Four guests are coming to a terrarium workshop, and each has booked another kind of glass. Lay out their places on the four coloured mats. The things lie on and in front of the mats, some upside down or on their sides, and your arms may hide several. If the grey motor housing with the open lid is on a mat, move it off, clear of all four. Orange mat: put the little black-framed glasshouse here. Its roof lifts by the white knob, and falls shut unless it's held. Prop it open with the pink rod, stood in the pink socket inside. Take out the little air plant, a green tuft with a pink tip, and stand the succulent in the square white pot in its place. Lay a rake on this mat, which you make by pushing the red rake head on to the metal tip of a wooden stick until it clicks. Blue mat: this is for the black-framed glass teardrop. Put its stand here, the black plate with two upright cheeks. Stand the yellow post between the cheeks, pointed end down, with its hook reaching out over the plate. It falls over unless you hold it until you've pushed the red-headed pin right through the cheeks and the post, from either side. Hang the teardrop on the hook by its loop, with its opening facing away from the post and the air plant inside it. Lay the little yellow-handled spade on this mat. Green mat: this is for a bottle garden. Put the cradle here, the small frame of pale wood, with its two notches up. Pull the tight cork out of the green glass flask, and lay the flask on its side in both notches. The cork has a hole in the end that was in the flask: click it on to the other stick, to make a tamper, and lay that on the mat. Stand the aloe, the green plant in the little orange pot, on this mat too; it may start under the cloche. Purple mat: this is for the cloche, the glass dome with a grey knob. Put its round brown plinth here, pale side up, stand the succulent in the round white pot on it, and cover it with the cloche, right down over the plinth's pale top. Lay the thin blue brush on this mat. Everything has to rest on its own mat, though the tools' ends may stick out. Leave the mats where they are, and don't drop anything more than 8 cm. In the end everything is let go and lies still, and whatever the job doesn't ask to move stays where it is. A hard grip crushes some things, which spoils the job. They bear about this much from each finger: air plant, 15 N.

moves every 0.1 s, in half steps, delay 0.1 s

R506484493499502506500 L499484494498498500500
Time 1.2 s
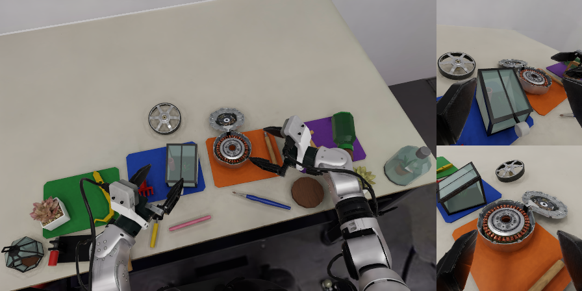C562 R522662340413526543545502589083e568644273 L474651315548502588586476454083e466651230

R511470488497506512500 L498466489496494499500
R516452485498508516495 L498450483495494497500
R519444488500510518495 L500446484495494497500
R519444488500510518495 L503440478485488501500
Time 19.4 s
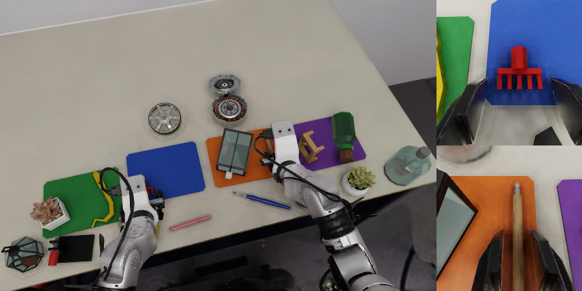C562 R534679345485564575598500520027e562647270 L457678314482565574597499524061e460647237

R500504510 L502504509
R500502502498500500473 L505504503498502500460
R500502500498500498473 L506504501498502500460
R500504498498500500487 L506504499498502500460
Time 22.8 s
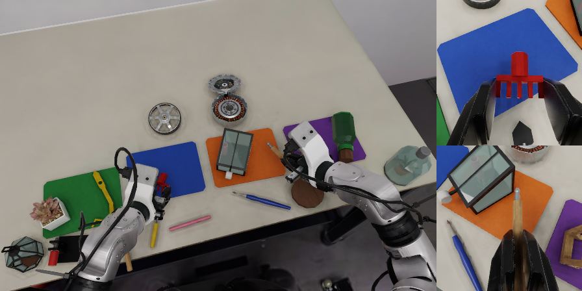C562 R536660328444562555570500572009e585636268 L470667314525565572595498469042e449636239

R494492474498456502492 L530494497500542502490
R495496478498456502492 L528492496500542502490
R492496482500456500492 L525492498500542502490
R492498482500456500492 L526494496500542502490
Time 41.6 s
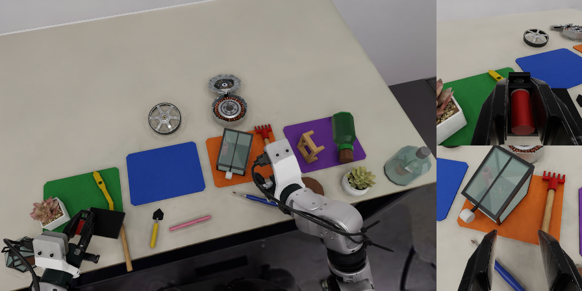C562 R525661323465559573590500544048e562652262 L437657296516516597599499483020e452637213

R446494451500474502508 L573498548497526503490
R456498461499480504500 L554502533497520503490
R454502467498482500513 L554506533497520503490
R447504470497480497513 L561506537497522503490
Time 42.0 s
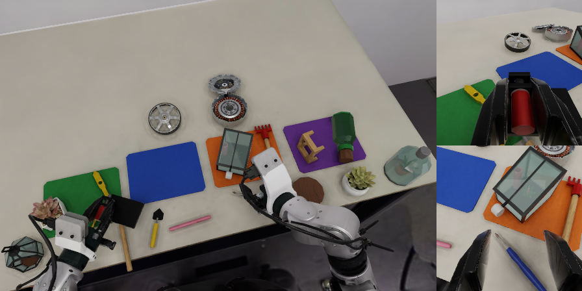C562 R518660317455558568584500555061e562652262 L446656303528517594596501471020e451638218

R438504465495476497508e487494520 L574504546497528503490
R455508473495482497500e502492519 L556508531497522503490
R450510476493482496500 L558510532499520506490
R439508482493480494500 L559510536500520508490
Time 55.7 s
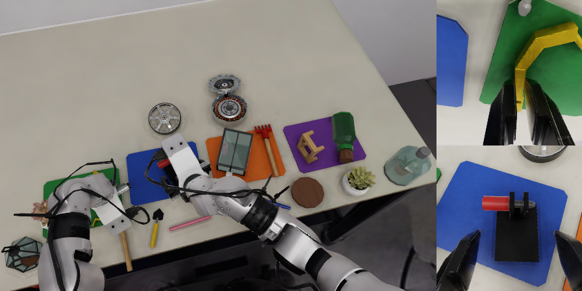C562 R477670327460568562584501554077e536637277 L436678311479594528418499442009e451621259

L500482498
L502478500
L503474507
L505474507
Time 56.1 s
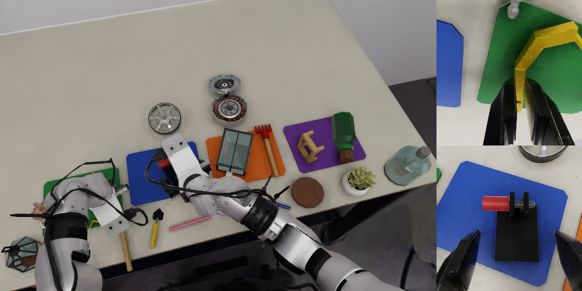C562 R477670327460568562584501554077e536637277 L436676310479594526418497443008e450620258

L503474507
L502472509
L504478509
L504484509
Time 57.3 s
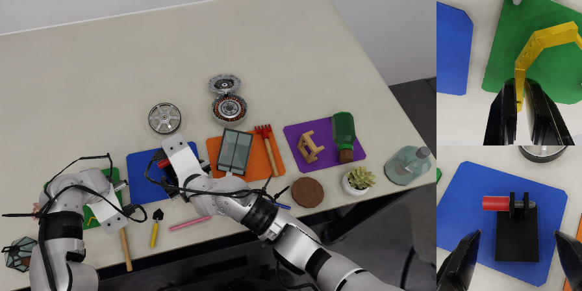C562 R477670327460568562584501554077e536637277 L436672311479594527418498443008e450619258

hold
hold
hold
R504500499506500501500 L516484491498490489493
R507498495511500505500 L532468485495482476493
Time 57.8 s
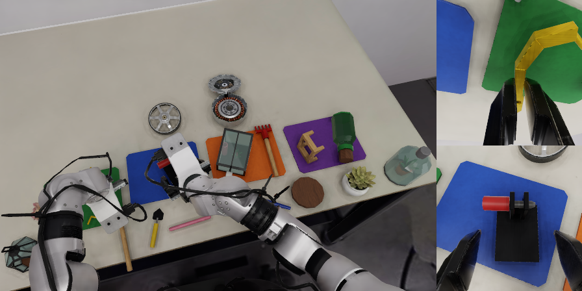C562 R478671326459567562584502554077e537639276 L437671310481595526420500439008e449619258

R510494494517498506500 L549456484495476466493
R509490496521498507500 L555456486494476464493
R509488496521498507500 L554462490494474464493
R507488495521498509500 L553464494494472464493
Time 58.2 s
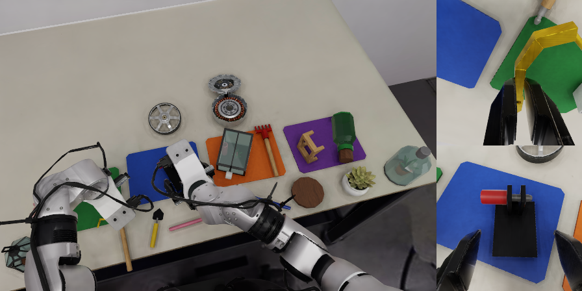C562 R480670325456559568584500554077e541643274 L445664308496598520432512427008e449619256

R507488495521498509500 L550468495493470466493
R508490494521498509500 L552470498495470466493
R506490493521498507500 L551474501495470466493e494494492
R508490494521498507500 L548476505495468468493e493488494
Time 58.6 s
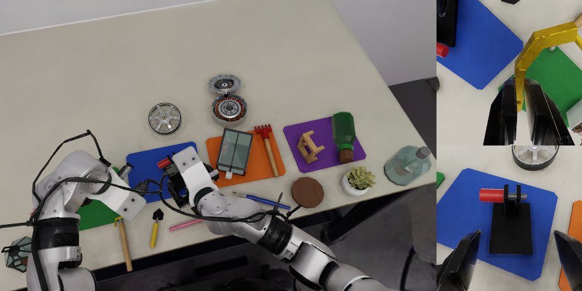C562 R481669324453549574584498554077e545646271 L452659308510598518450520416008e448620256

R508490494519498508500 L546482506493468470493
R508490492519498508500 L549486511495468470493
R508490492519498508500 L542486514495466470493
R508492492521498509500 L542484516497464470493
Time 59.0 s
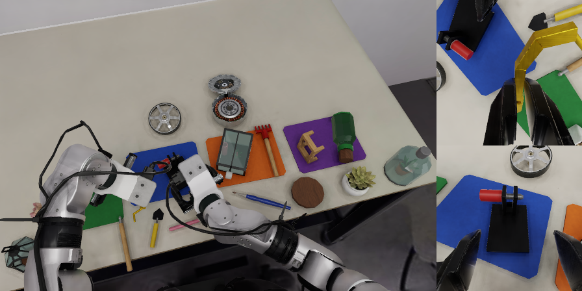C562 R483668323451539578584497554077e549649269 L459656310522596518472524407008e448618256

R508492492521498509500 L539488517494464472493e499488504
R509490490521498509500 L539488519496464474493e499484506
R513488487522498511500 L539492519494464474493
R518488486525496516500 L543496520494464472493
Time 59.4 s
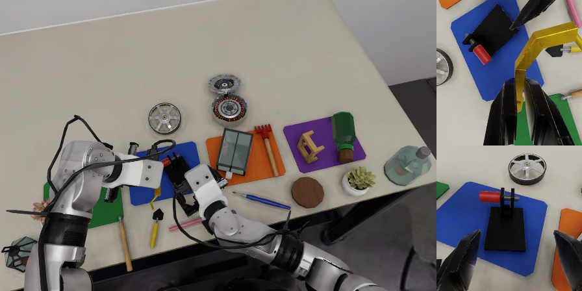C562 R486667322449527581584496554077e553651265 L465655313532592521497523403008e449618257

R522484483530494519494 L541492526496464474493
R523482481534494522494 L541488528496464474493
R530482478531492526492 L541488528495462476493e511494517
R532480475526490529495 L543488528497462477493e511494517
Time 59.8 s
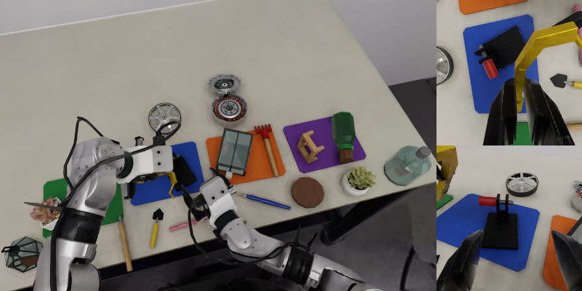C562 R489664319444508583583498556070e558652261 L471653317539589526519520404009e450619259

R543476473517488533494 L529494517497476487493
R546474471508486535500 L517500506497488493493
R551474475492486537494 L505498503
R552470477479490538495 L506496501
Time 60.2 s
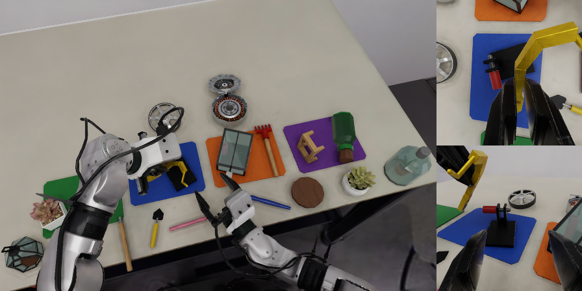C562 R497661315438493578578509562063e565653257 L474653319540587529531517406009e451618260

R544466479469494536494 L506496501
R537468482464496533500 L506496501
R520468484461498528494 L504496501
R510470484458500523495 L502496502
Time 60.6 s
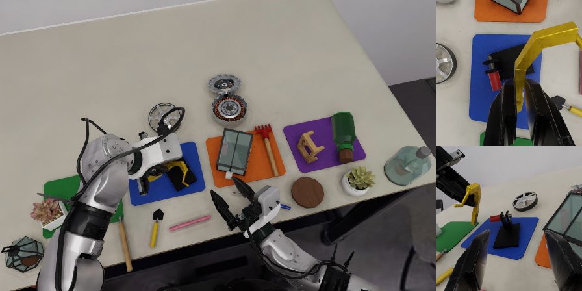C562 R504654312438496578571540558055e572652254 L474653319540587529531517406009e451618260

R483464484455504518495 L502498502
R465464482456504514500
R469476485470502507500e471510502 Le496488499
R471488481481504504500e467512492 Le496488499
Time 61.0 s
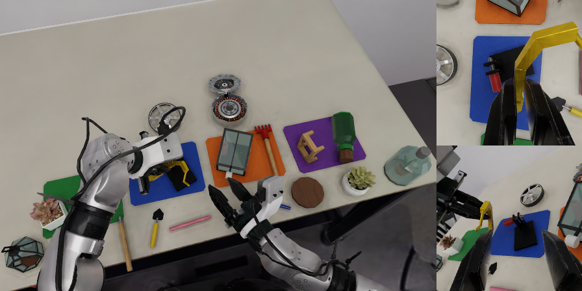C562 R499648310439507579567557547052e570652254 L475652320541586530531518406009e451618260

R475494482487506503500 L498504498
R474492480489506504500 L498506498
R476494480492504500500
R481494483494504501500
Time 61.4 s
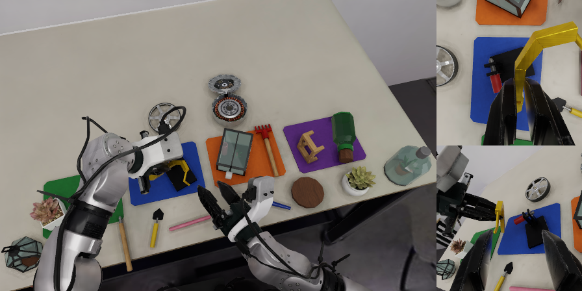C562 R495646308442511581567563540052e565654253 L475653319541587529530517406009e451617260

R483496484496504501500
R487498485
R491500488e492502500 Le498494500
R492502490496502499500
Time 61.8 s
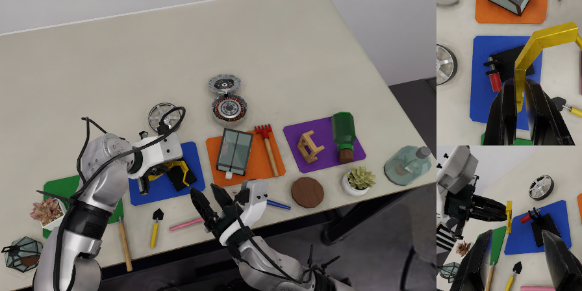C562 R493645306444512582567564537052e561654253 L475653319541587529531517406009e451617260

R494502492e496498507 Le498496500
R492502490
R494506490e500498508 Le500498500
R492506490496500499500
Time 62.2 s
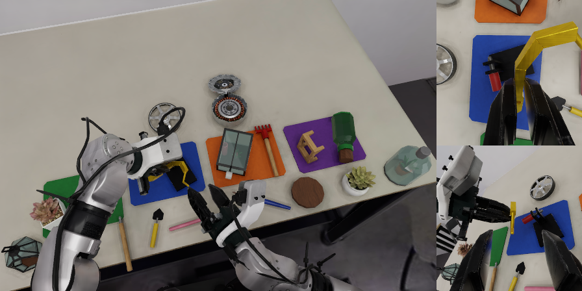C562 R491644306445512582567565536052e560654255 L475653319541587529530517406009e450616260

R494506492
R495506493
R499508496
R499506496
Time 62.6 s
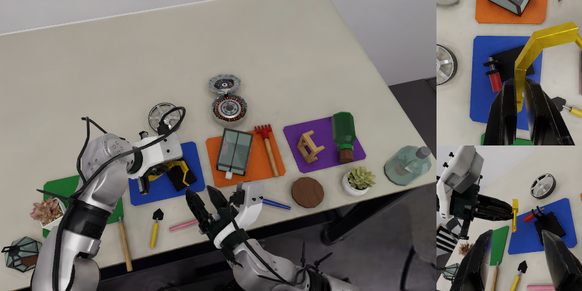C562 R491644305445513582567565535052e560654255 L475653319541587529530517406008e451616260

R499506496
R499506496
R499506496
R501504496
hold
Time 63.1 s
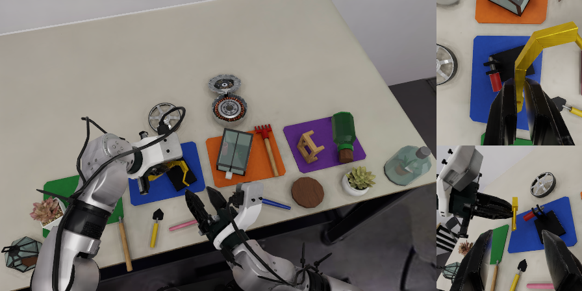C562 R491644305444514582567565535052e560654255 L475653319541587529530517406008e450616260

hold
hold
hold
R487500520502504502480
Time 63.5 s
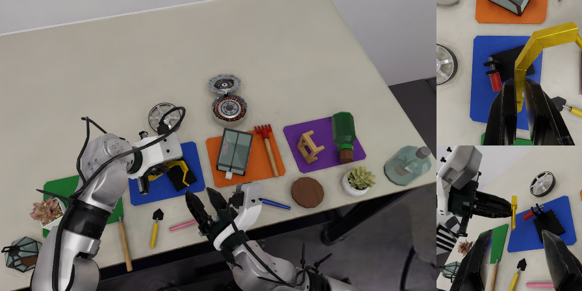C562 R491645305445514582568565535052e559654255 L475653319541587529531517406008e450616260

R477498540503506503480
R471502553505510503480
R478504550504510501489
R483506539504508501494
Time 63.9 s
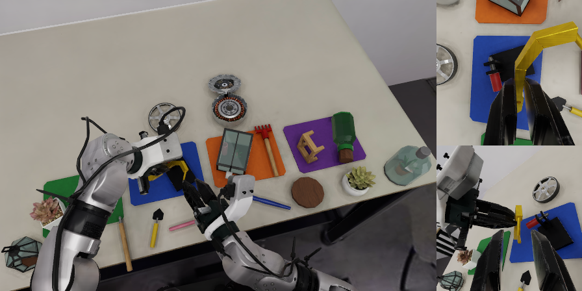C562 R486644311447510584567566534024e554654257 L475653319541587529531517406008e450616260

R486504534
R487502530
R488500526
R491502523
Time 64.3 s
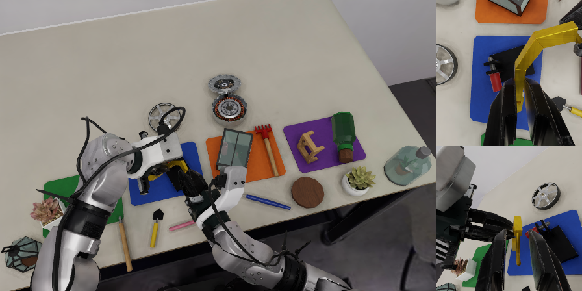C562 R484645316449509585568565534023e550653259 L475653319541587529531517406008e450616260

R494500515
R494498515
R493498515
R490498516
